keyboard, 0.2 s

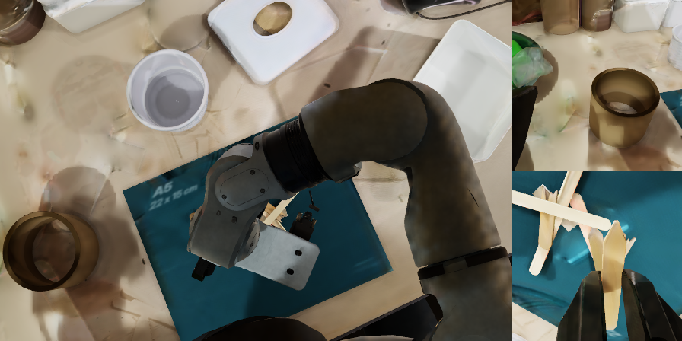R -72 788 12, 0 100 -1, -43 0 -90, 10. L -320 674 -124, -9 25 97, 99 -4 10, 82. Camera 856, -7 99 11, 100 7 0

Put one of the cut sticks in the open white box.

R> d14 r2 w20 i1 e5 l1 x10
